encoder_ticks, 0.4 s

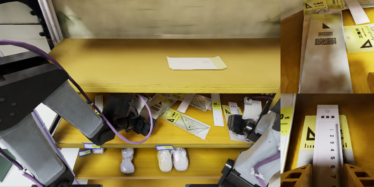R joints -42 83 12 30 -24 -19, 265 -376 17, 79 -16 -60, -20 -98 -1, 34. L joints -41 90 19 42 -1 0, 277 -4 45, 67 -55 -50, -64 -77 -1, 92. Camera -155 6 526, 76 1 -65, 0 -100 -1
1573,2998,2186,2394,1777,1834,34,1585,3075,2259,2524,2037,2048,92

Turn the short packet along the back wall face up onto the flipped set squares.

1573,3003,2181,2408,1767,1829,24,1589,3082,2263,2514,2041,2048,93
